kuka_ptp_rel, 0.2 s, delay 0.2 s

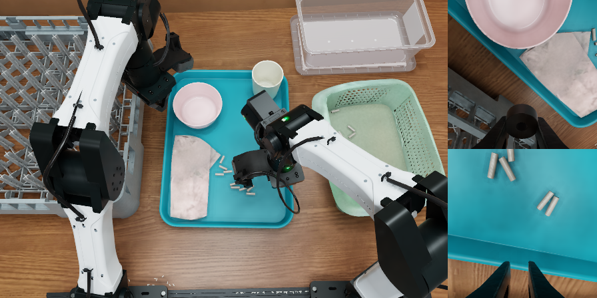R joints 34 98 66 -56 4 -70, 264 -93 74, 6 -4 -100, 98 22 5, 13. L joints -10 128 125 -94 7 35, 392 157 158, -13 -11 -99, -70 -70 17, 21. Camera 9 19 868, 36 1 -93, -2 -100 -1

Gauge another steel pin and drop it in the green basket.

R: PTP_REL {A1 1.16, A2 2.89, A3 -0.82, A4 2.62, A5 -0.61, A6 -3.13}
R: GRIP(12.9)
L: GRIP(0.0)
